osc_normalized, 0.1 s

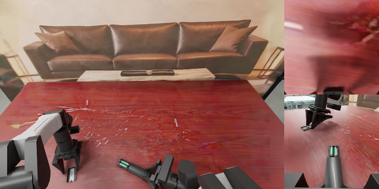R 321 -21 9, 40 88 -25, 91 -41 0, 33. L 335 301 14, -27 -6 -96, 25 -97 -1, 56. Camera 81 -7 703, 73 1 -69, 1 -100 0

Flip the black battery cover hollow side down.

[0.000, 0.000, 0.000, 0.000, 0.000, 0.000, 0.47, -0.005, -0.001, 0.011, 0.000, 0.000, 0.000, -0.51]
